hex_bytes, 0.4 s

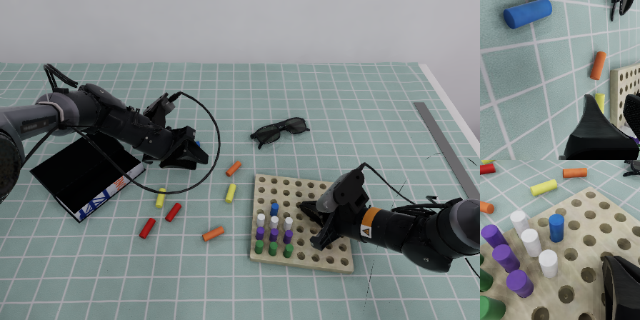R 141 529 309, -61 55 57, 69 1 73, 0. L -79 493 397, 71 70 10, 70 -70 -14, 30. Camera 554, 1 78 63, 100 -2 0

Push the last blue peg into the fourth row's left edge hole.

800800800800800800FFF8C46E276383689AB93B13
